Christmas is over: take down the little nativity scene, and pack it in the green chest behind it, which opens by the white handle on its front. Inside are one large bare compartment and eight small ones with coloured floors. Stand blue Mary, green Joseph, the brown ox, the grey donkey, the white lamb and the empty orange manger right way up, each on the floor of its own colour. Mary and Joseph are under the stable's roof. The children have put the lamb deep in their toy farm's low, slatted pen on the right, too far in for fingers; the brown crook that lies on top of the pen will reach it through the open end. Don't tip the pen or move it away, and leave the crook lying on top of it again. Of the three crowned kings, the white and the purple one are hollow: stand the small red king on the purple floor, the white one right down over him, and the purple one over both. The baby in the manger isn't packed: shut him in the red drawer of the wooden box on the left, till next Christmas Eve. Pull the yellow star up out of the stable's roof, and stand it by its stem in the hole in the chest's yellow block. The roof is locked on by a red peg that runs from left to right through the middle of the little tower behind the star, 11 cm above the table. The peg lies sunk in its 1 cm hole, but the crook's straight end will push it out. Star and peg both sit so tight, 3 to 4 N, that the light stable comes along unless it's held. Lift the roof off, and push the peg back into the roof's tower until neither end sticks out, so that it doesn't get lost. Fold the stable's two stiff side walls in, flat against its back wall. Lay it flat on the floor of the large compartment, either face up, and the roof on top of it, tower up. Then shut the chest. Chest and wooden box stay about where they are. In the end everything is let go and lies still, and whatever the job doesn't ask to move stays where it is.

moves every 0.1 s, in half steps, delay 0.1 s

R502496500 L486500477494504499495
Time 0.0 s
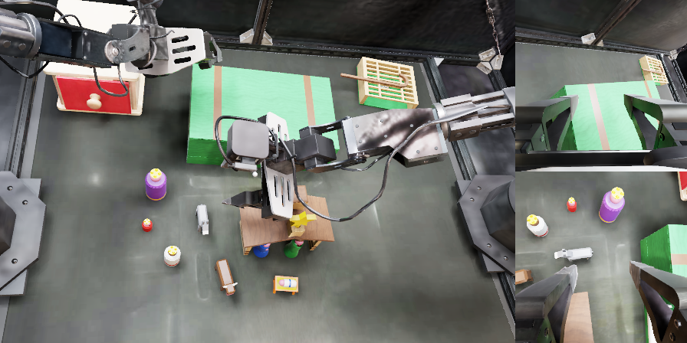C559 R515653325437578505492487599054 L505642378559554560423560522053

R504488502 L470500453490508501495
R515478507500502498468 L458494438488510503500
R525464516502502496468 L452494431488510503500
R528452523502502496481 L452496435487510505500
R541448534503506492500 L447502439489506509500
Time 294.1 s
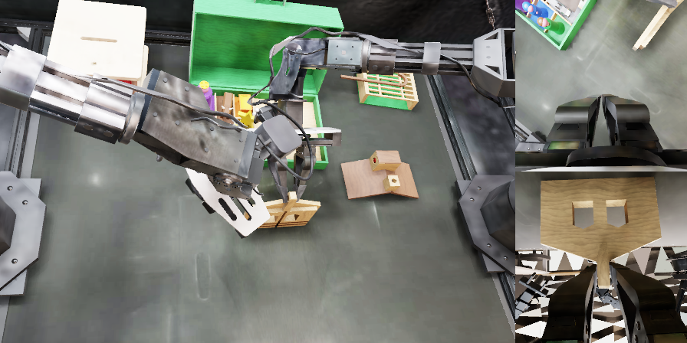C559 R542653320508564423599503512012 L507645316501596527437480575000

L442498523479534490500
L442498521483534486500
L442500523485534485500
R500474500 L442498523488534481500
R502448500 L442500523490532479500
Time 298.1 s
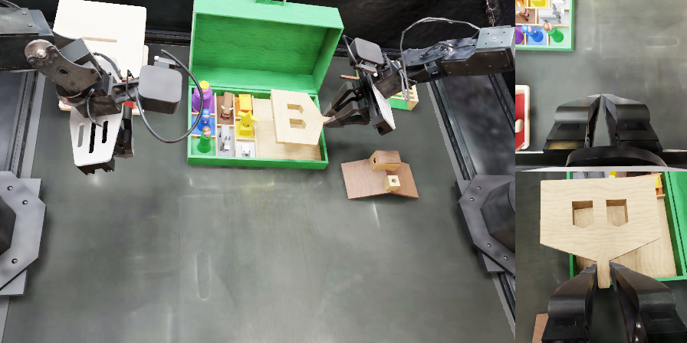C559 R560658364434575488494511599012 L480641328538592503491500600000

R509548529513498495490
R503540516507500495490
R497534508
R490526503500500498490
R486520503
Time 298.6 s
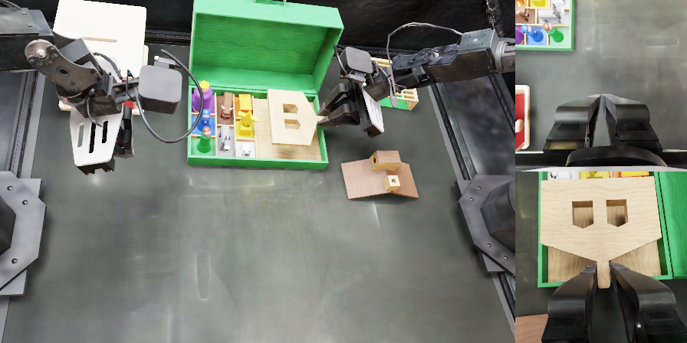C559 R560666370436577494494503600012 L480641328538592503491500600000

R486518503502500498490
R486516497
R484516495
R488512495
R492510495
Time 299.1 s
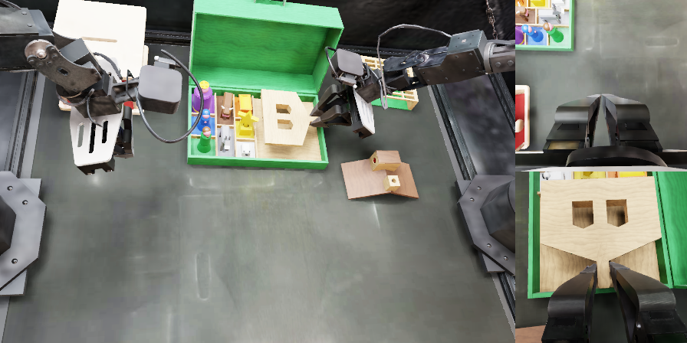C559 R558668371436577495494502600012 L480641328538592503491500600000

R496508496
R496506496
R499506494
R497504494
R498504496
R498504496
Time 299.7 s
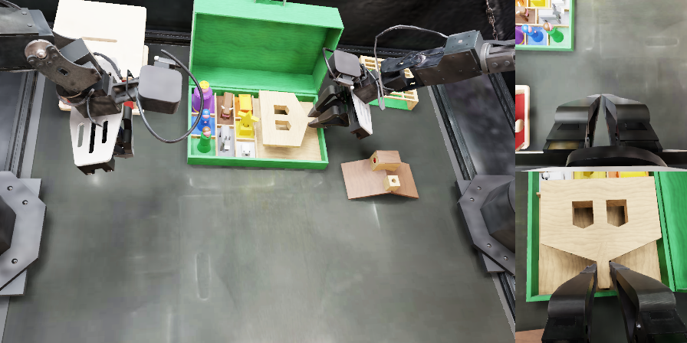C559 R557669371436577495494502600012 L480641328538592503491500600000

hold
hold
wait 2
R509506495500498498490
R515514489498498496490
R511522491
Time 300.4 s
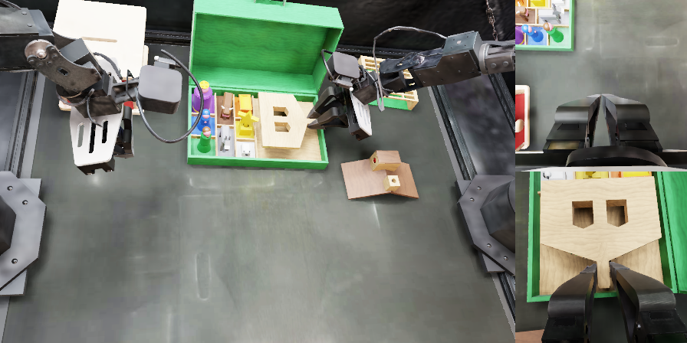C559 R557669370437577494493502600012 L480641328538592503491500600000

R507526495498498500490
R504526496
R508526497
R510526499
R510524499
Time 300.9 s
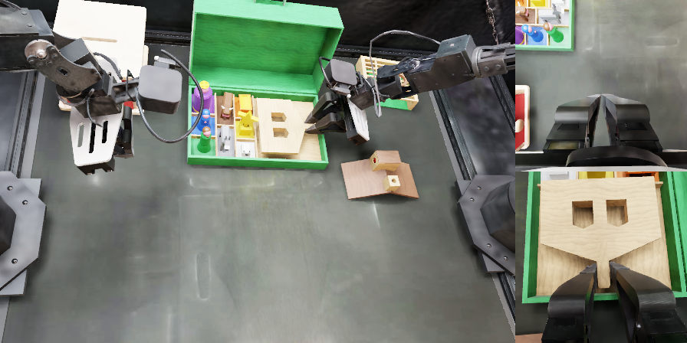C559 R557673370436577493491501600012 L480641328538592503491500600000

R510518497
R512512499
R510508499
R510508499
R506504503
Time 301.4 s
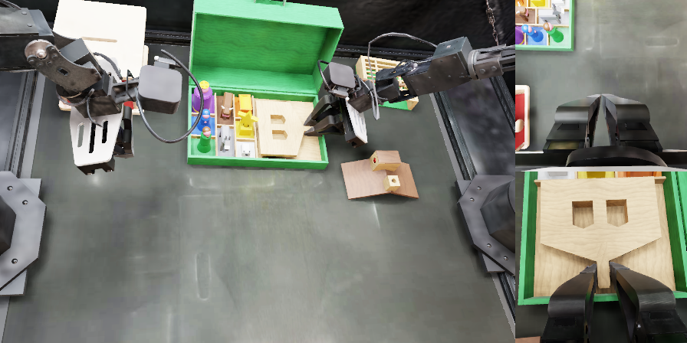C559 R557674370436577493491502600012 L480641328538592503491500600000

R502500504500502500490
R502502502
R502500504
R502500504
hold
R502500504
hold
R502500500500500498514
R502500500500500500511
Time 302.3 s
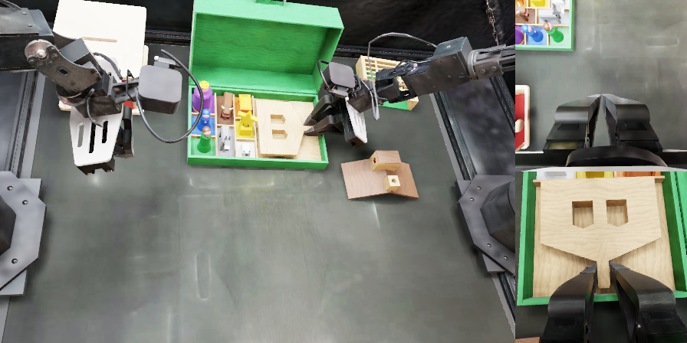C559 R557674370436577494492502600013 L480641328538592503491500600000

R502500502500500500509
hold
hold
hold
R510476503502502502500
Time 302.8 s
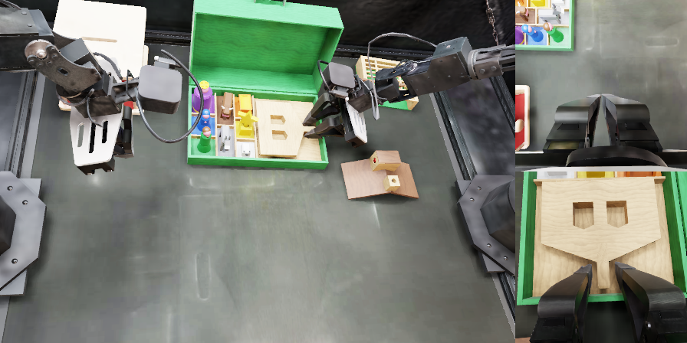C559 R557674370436577493491501600022 L480641328538592503491500600000

R518452504
R524438506
R528442505
R520464500
R510484499
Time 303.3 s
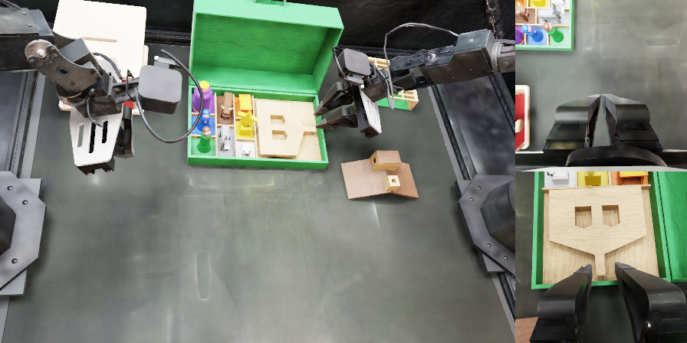C559 R560666371436576494492501600022 L480641328538592503491500600000

R527484488500496500500
R548472478500496498500
R567466472500496496518
R571466468501496494518
R571472468499494492510
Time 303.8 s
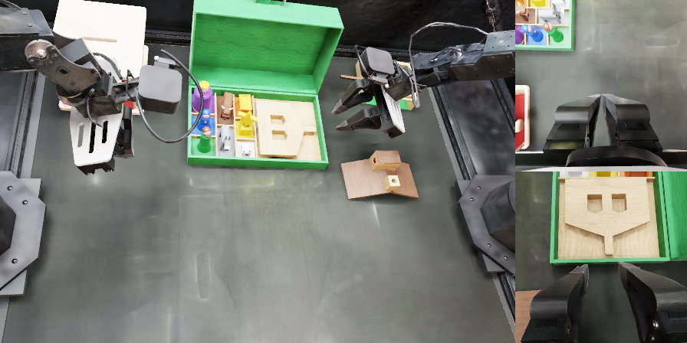C559 R569660367437577493489501599034 L480641328538592503491500600000

R573478467501494490500
R576484465501496488500
R573488467501498488500
R573496467501500486500
R569500470503502486500
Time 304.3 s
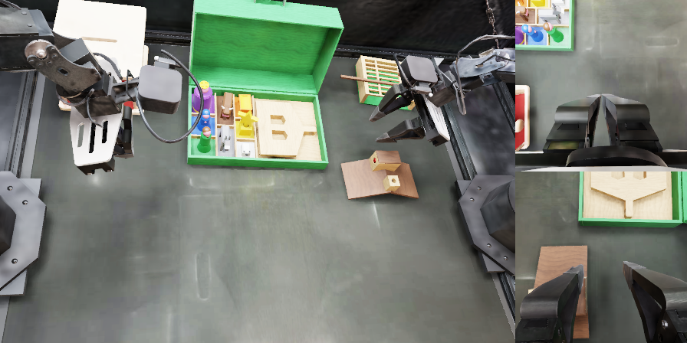C559 R585655360443582491486501599040 L480641328538592503491500600000

R559504475503502486500
R548506478501500488500
R534506485501500492500
R519516490499502494500
R511524493499502494500
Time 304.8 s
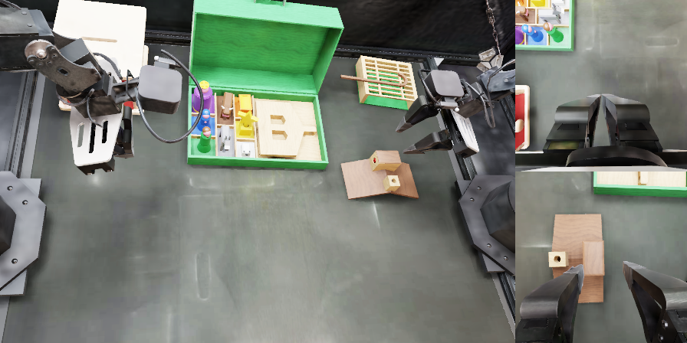C559 R596655355449586493487500599040 L480641328538592503491500600000

R507526493499502494500
R503526492499502494500
R501526490
R501526490
R503524490496500496500
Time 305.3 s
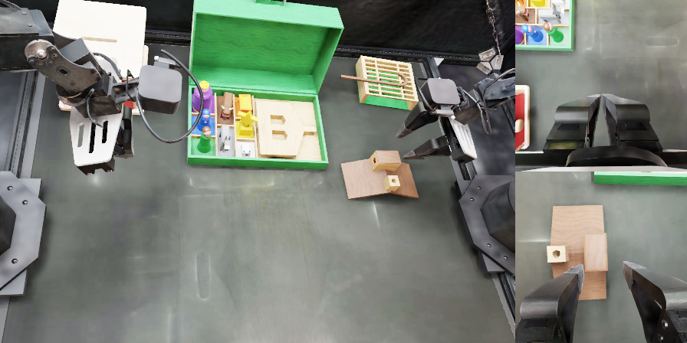C559 R597658354452587494488500599040 L480641328538592503491500600000

R503520490
R499514492
R499512494
R499510494
R501508494
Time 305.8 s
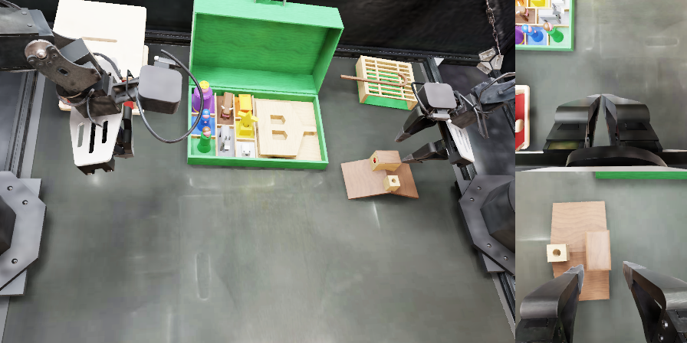C559 R598660354453588494489501599040 L480641328538592503491500600000

R501508494
R499508494
R498506496
R500504496
hold
hold
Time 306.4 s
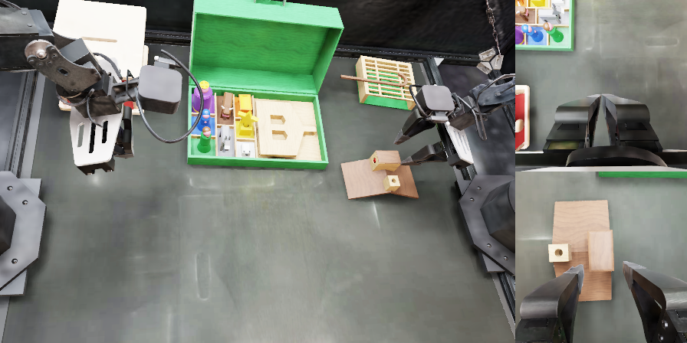C559 R597661353453588493488502599040 L480641328538592503491500600000

hold
R494510499
R490518499
R490520499
R494512499
R494510499
R492512501
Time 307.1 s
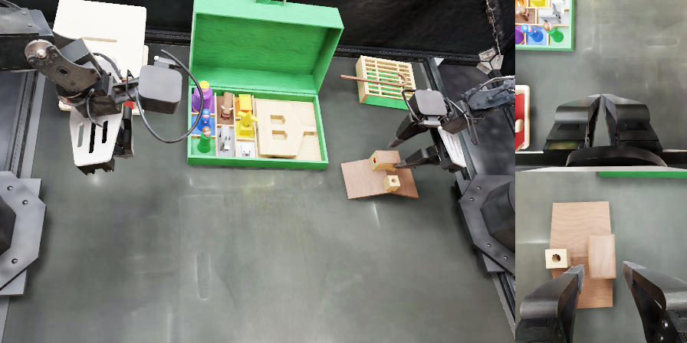C559 R596664353453588493488502599040 L480641328538592503491500600000

R492514499
R494516499
R494514499
R496508500
hold
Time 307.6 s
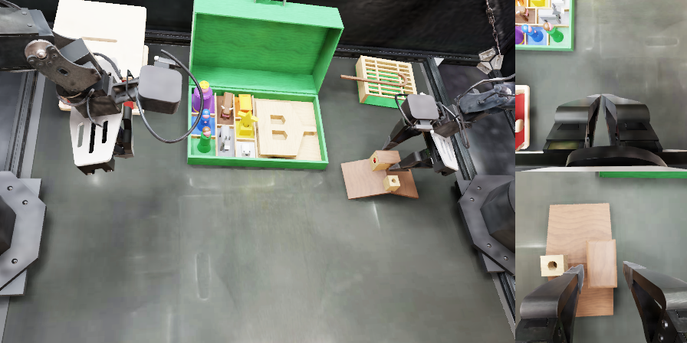C559 R594667353453588493488502599040 L480641328538592503491500600000

hold
hold
hold
R500498500500500498476
R500500500500500498476
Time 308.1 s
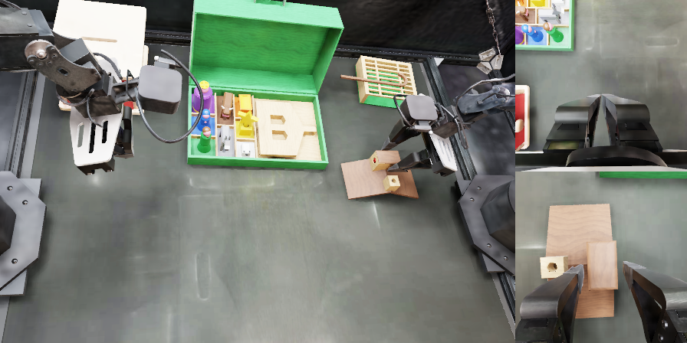C559 R594668353453588493488502599035 L480641328538592503491500600000

R500468502500502498486
R496436502498502500488
R477418510495512493488
R462416517489524487488
R452436520488530481490
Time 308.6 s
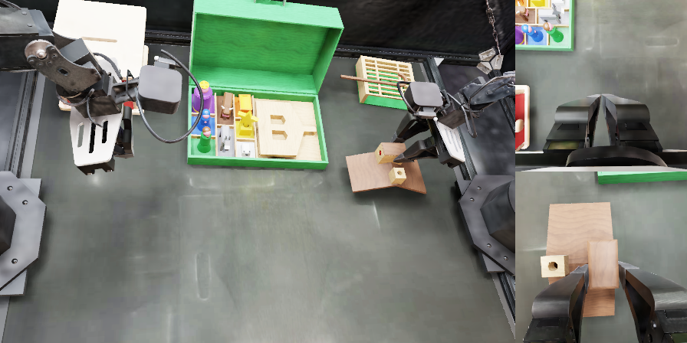C559 R594661352456590492493506600028 L480641328538592503491500600000

R452454522490532481490
R452468524494534481490
R450474523496536482490
R450480523498536482490
R450482523501536484490
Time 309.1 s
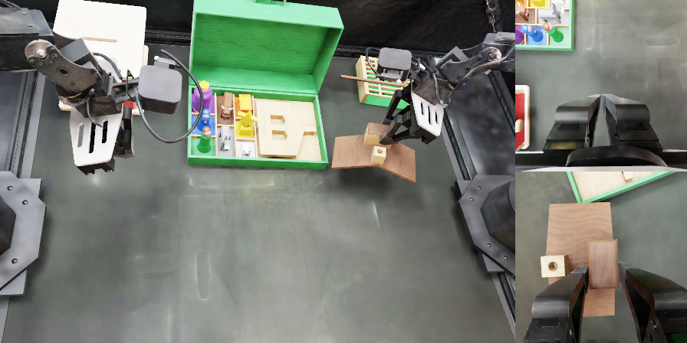C559 R584653356471595493525514596028 L480641328538592503491500600000

R452486524503538484490
R450484523507540487490
R452488524509540489490
R452486524513540491490
R454488524514540495490
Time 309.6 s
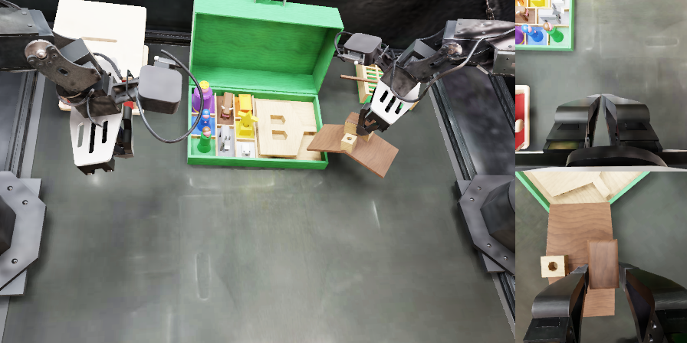C559 R575652359484599502557507582028 L480641328538592503491500600000

R452486524516540497490
R454488524518540500490
R454486524518540500490
R454488524520540504490
R454486524522540506490
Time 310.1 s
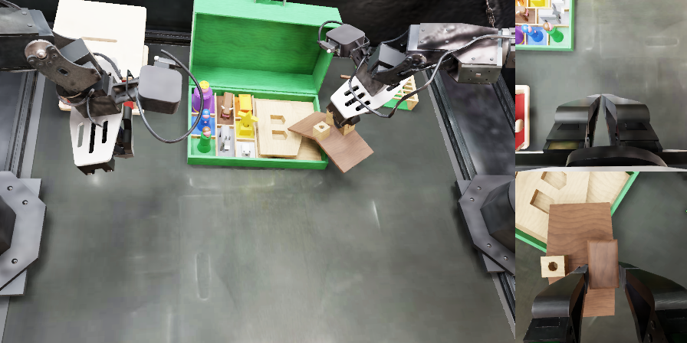C559 R567654363492598516581497559028 L480641328538592503491500600000

R454486522523538508490
R456486522523538510490
R456484524525538514490
R456484524525538516490
R456482524524536518490
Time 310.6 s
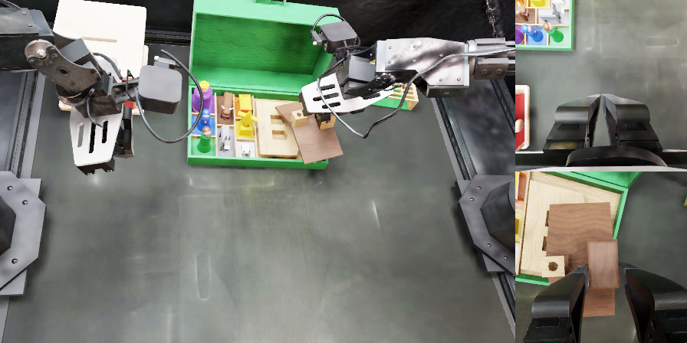C559 R559655366496595532595494530028 L480641328538592503491500600000

R458480522524534518490
R468480517519520514490
R479486512513510509490
R485492511509506509490
R487494513507504509490
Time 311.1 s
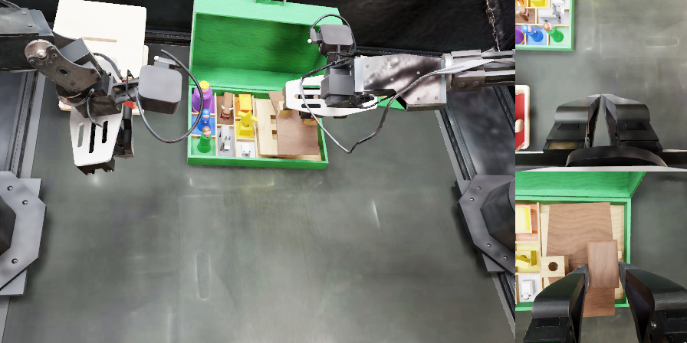C559 R554657368497590543599498511028 L480641328538592503491500600000

R485496509507502507490
R489498509507502507490
R489498507507502507490
R493498507506502505490
R495492508506502505490
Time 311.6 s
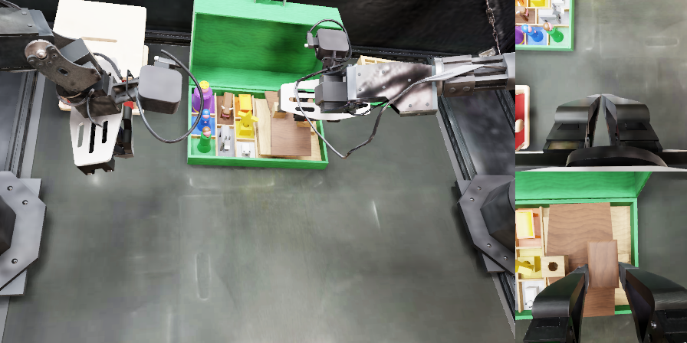C559 R553660369496589545600500508028 L480641328538592503491500600000

R495488506506502505490
R495484508506500505490
R497486506
R495484506
R495482506
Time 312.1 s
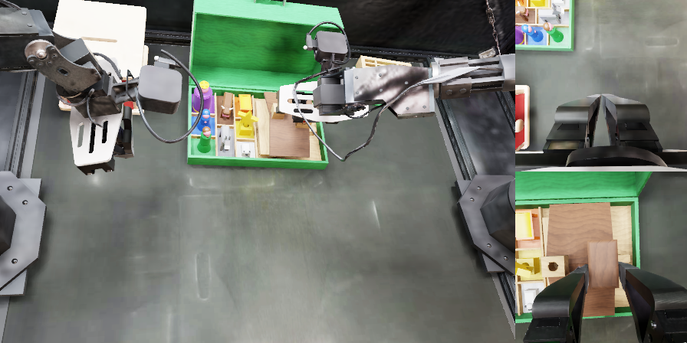C559 R552660369496589546600501507028 L480641328538592503491500600000

R496484504
R498486504
R498488502
R498488502
R498492500
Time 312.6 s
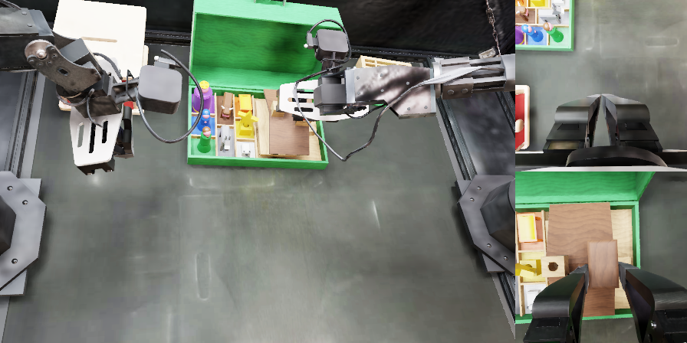C559 R552659370495588547600501508028 L480641328538592503491500600000

R498496500
hold
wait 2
R500508500
R500514498
R500518498
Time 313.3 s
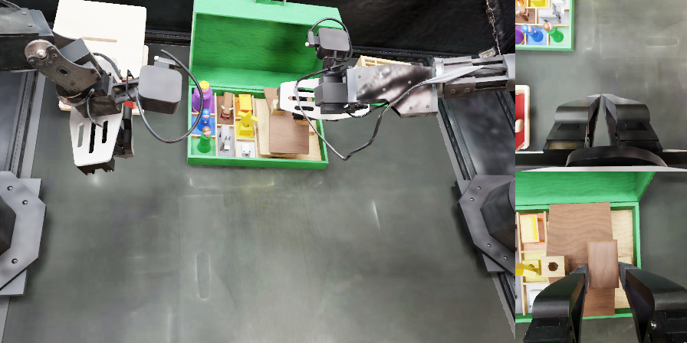C559 R552659370494588547600502508028 L480641328538592503491500600000

R502522496
R502526496
R504530498
R504534498
R506530499
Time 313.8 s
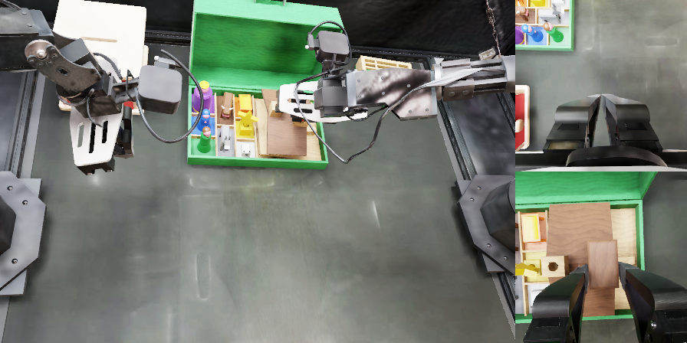C559 R551660370493588548600504507028 L480641328538592503491500600000

R504522498
R504520498
R504520498
R506520501
R504518498
R504514500
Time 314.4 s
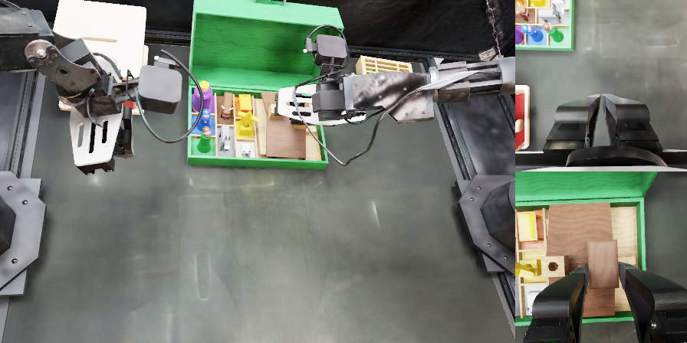C559 R551662370493588548600503508028 L480641328538592503491500600000

R502508500
R502504500
hold
hold
R502502500500498500514
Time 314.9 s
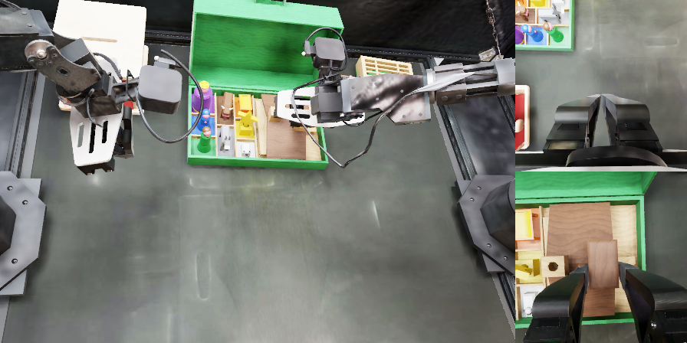C559 R552663370494588547600502508028 L480641328538592503491500600000

R500502498500498500513
R500500500500498500510
hold
hold
hold
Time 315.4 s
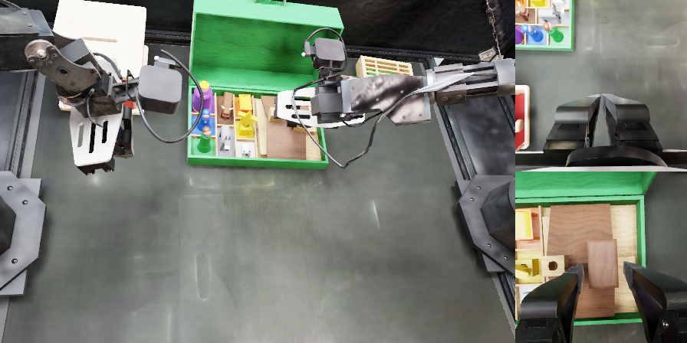C559 R552664369494588547600502508040 L480641328538592503491500600000

hold
R496474496500500504500
R491450489501500508500
R492438483501500508500
R490438477501500506500
R492456483
R491470489
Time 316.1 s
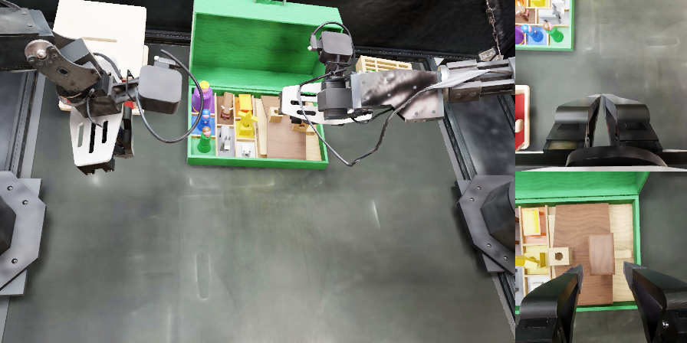C559 R552657367493588548600503508040 L480641328538592503491500600000

R489450505500490502500
R487420515500482500500
R483396527498472498500
R482390539498468498500
R484402547500466498500
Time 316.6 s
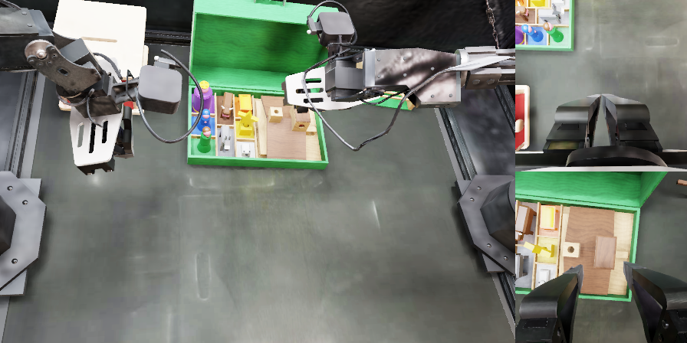C559 R550646368490589545597499524040 L480641328538592503491500600000

R482414547500464498500
R480428544502462498500
R480434544504462498500
R480444544504462498484
R480452544504462496484
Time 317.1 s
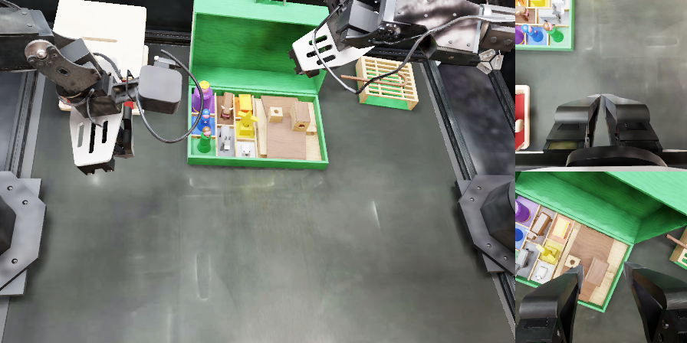C559 R547634376484590541584491553037 L480641328538592503491500600000

R478460544506462497491
R478468544508462497500
R478474544508462499500
R476474544510462499500
R478472546512462499500
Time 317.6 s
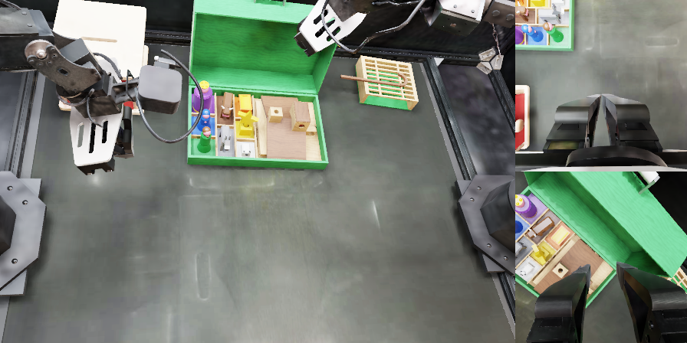C559 R544628384476589539561483577025 L480641328538592503491500600000

R478472544512462499500
R478474544514462499500
R478476544514464499500
R478474544516464499500
R478474544516464501500
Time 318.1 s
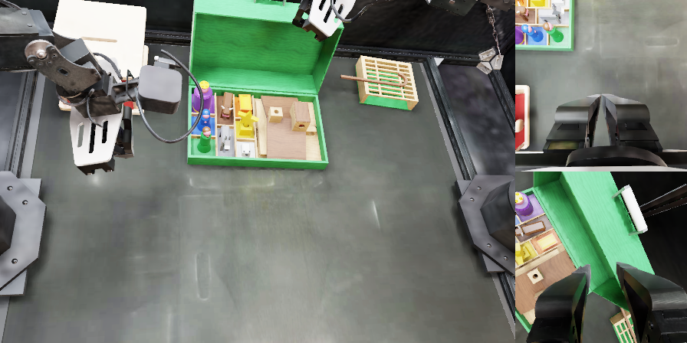C559 R540624393468586539532471590025 L480641328538592503491500600000

R478472544518466502500
R478474544520466500500
R478474542522466500500
R478472540520468502500
R485478531514482503500
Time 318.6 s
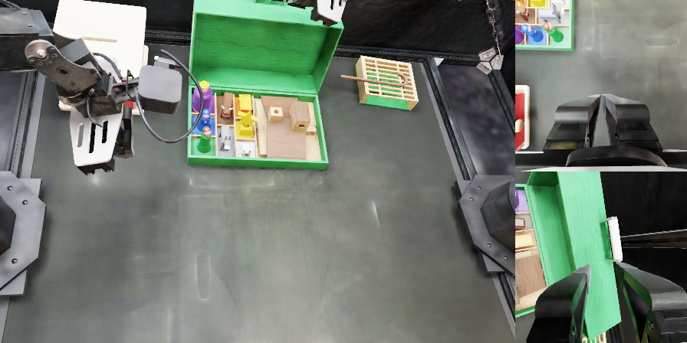C559 R536621401460582540502457590025 L480641328538592503491500600000

R488490525508492505500
R486500519504496504500
R484502517502496504500
R488500519
R490502517502500504500
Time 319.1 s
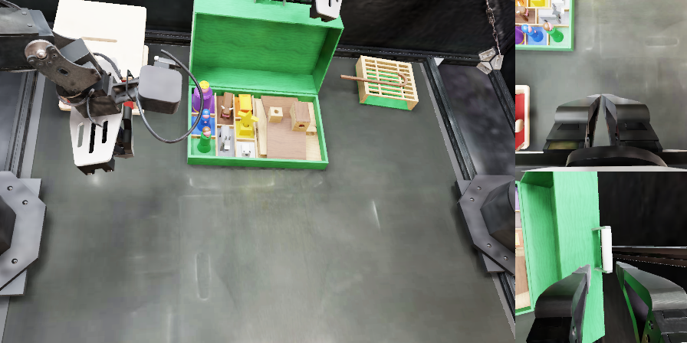C559 R534622404457581541494453588025 L480641328538592503491500600000

R488500517502500504500
R487500515502498502500
R491498515
R493492511
R495486510499502506500
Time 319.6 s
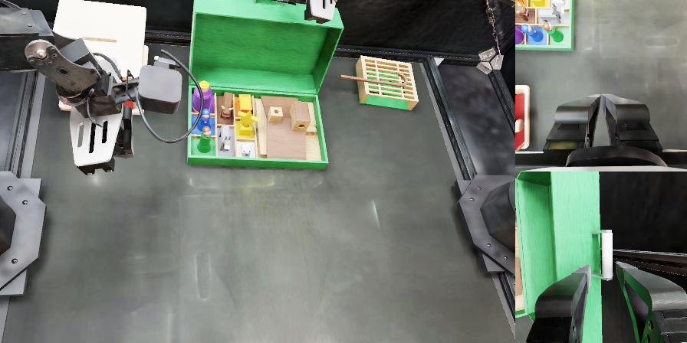C559 R533625406457581541491452587025 L480641328538592503491500600000

R495486510499502506500
R493488507499502506500
R495488506
R498494502
hold
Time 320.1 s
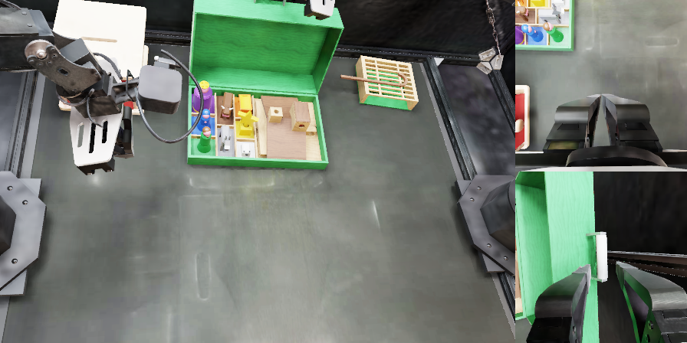C559 R533624407456580541492452587025 L480641328538592503491500600000

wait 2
R494506503
R491512505
R491518509
R493512505
R495510506
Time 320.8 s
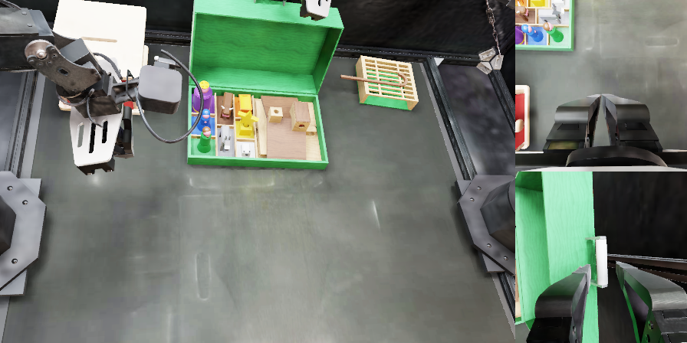C559 R531625408456580541493451587025 L480641328538592503491500600000

R493510505
R491514505
R491516505
R495510506
R498506504
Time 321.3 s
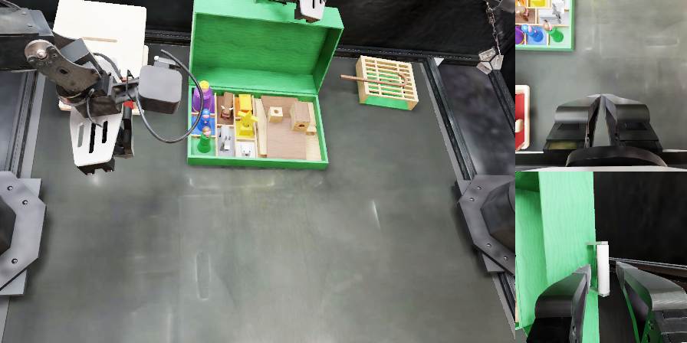C559 R530627409456580541493452587025 L480641328538592503491500600000

hold
hold
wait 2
R500500500500500500475
R502502500500500500475
R502500502500502500489
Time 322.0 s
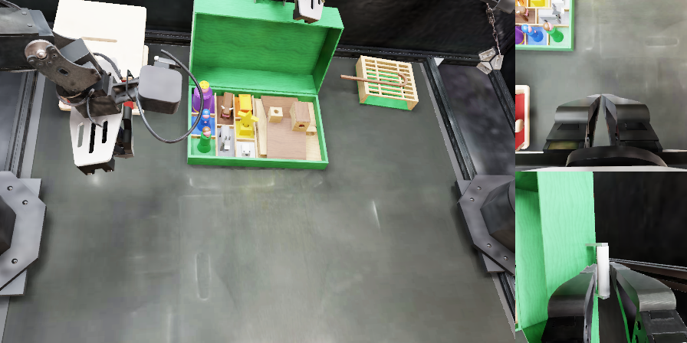C559 R530628409456580541493452587012 L480641328538592503491500600000

R500500500500500500489
R500500500500500500489
R505486472496500502490
R509476443494500501490
R511476443494500499490
R507474424494498499490
R506478412492496499490
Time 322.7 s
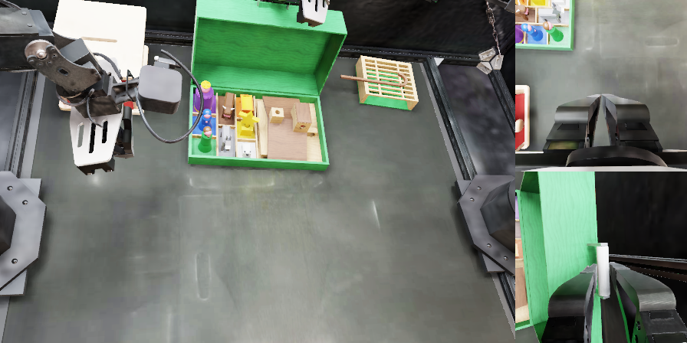C559 R531626404456581539495454589012 L480641328538592503491500600000

R506480418492496499490
R506486416492496499490
R506488410490496499490
R508490418492496499490
R508496416492496499490
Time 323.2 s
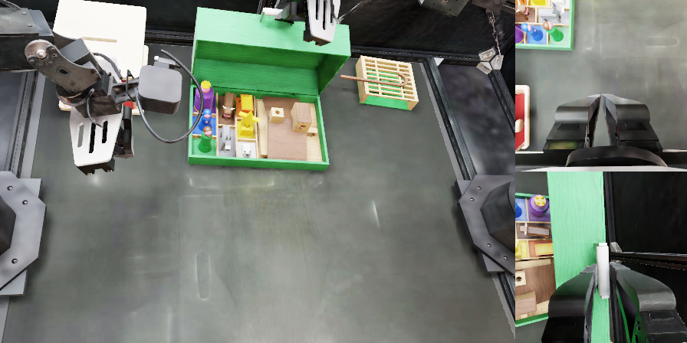C559 R531624389456583534495460591012 L480641328538592503491500600000

R508500410492496499490
R507500422492496499490
R508508418492496497490
R508512414492496499490
R507512420494496499490
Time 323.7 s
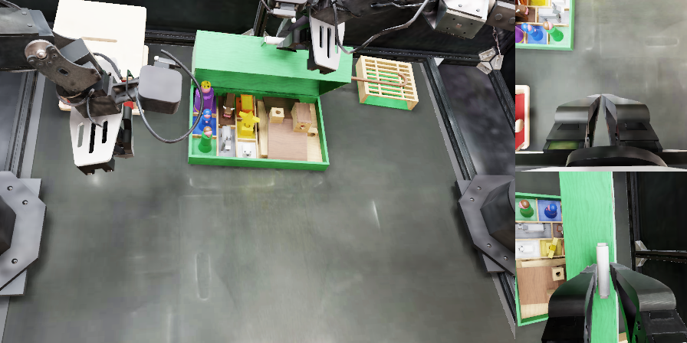C559 R532626375456585529495466594012 L480641328538592503491500600000

R509520423492496499490
R508526418492496499490
R507524426492496499490
R508538432492496497490
R506548432492496497490
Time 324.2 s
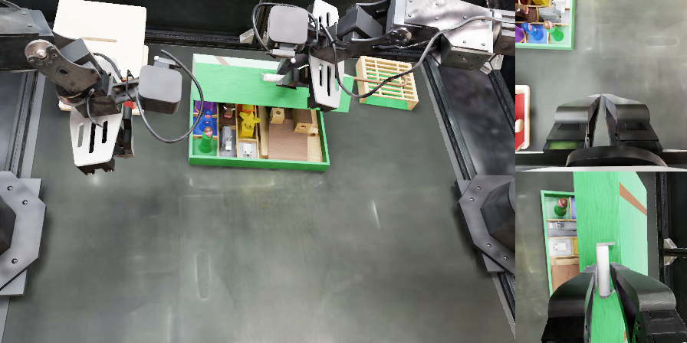C559 R533632363457587524495471595012 L480641328538592503491500600000

R506558432492496495490
R508566438492496495490
R508578440490496495490
R507570450492496495490
R506568462492496495490
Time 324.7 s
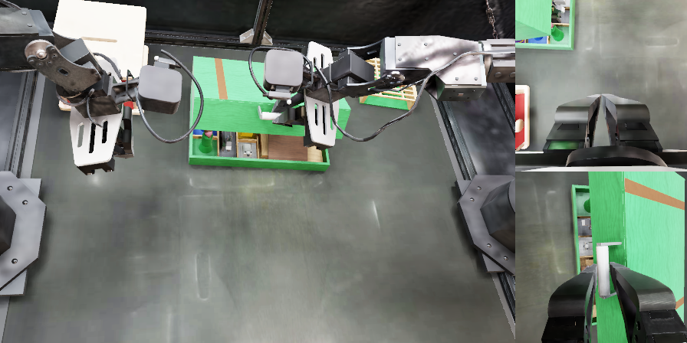C559 R533643351457588518495477597012 L480641328538592503491500600000

R505564470494496495490
R506558474496496496490
R508552481498496496490
R505546484498496496490
R507542485498496496490
